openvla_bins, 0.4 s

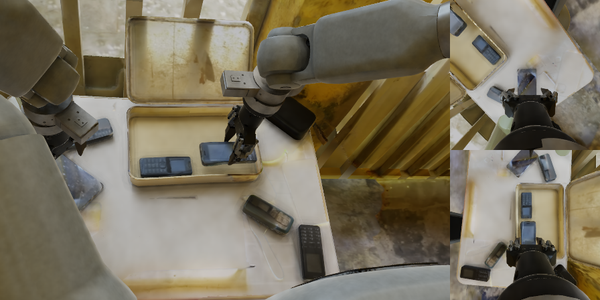R 7 3 960, -32 52 79, -15 -85 50, 56. L -324 40 875, -20 52 83, -55 64 -53, 92. Camera 861, 19 -52 -83

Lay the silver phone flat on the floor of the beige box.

124 139 146 128 128 128 108 124 138 146 128 128 128 228
